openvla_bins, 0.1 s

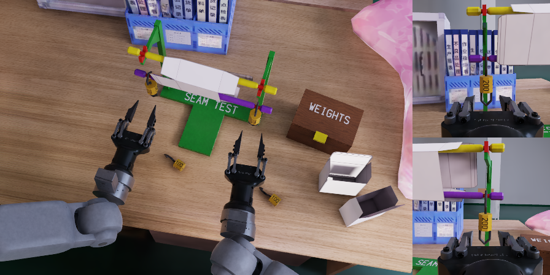R 106 -4 1091, 18 -90 40, 98 16 -10, 43. L -148 -76 1124, 28 -87 41, 96 26 -11, 44. Camera 1163, 0 -39 -92

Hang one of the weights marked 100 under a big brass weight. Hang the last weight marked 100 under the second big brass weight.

129 132 130 119 126 123 109 129 132 130 117 125 125 110
